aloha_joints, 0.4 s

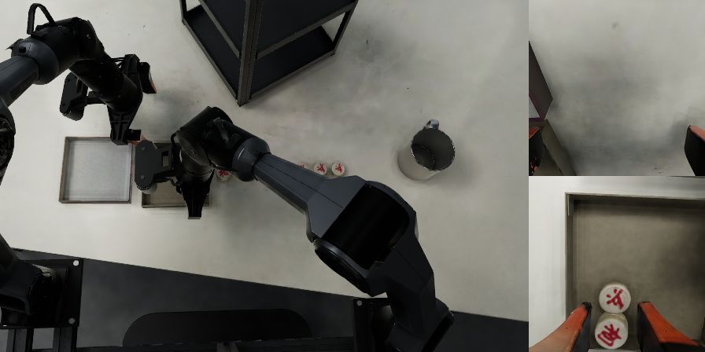R joints 51 123 -86 11 53 -50, 213 83 39, -5 16 -99, 99 16 -3, 35. L joints -10 110 -65 -25 53 -84, 331 184 29, 2 -32 -95, 100 5 0, 100. Camera -2 0 858, 28 -6 -96, 11 -99 9
[-0.183, 1.917, -1.132, -0.434, 0.933, -1.466, 1.00, 0.887, 2.148, -1.502, 0.189, 0.931, -0.868, 0.35]

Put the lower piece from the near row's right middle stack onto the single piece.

[-0.183, 1.917, -1.132, -0.434, 0.933, -1.466, 1.00, 0.902, 2.175, -1.512, 0.183, 0.904, -0.858, 0.35]
